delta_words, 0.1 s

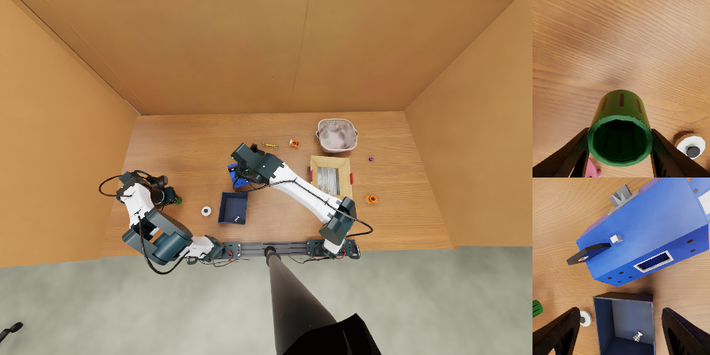R -78 697 274, -33 90 28, 91 38 -14, 65. L -422 807 192, 6 99 13, 94 -10 33, 43. Camera 896, 0 94 35, 100 0 0

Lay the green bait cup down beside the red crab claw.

R left 17 down 3 away 10 tipaway 9 ccw 5 tipright 6 open 1 L left 42 down 19 near 4 tipnear 4 ccw 5 tipleft 5 close 43
